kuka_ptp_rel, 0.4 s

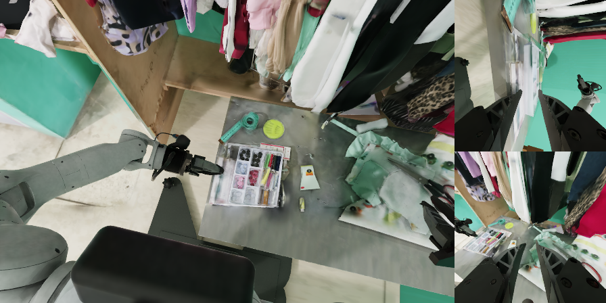R joints -132 -62 167 -129 20 47 80, 260 -393 273, 75 35 -56, 42 -91 0, 25. L joints 70 -38 -26 -85 -104 41 -34, 297 30 16, 4 -97 -23, 1 -23 97, 34. Camera 105 -40 767, 32 7 -94, 23 -97 0

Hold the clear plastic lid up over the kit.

R: GRIP(23.9)
L: PTP_REL {A1 -0.04, A2 -0.33, A3 -0.10, A4 -0.89, A5 -0.80, A6 -0.16, A7 1.52}
L: GRIP(34.7)
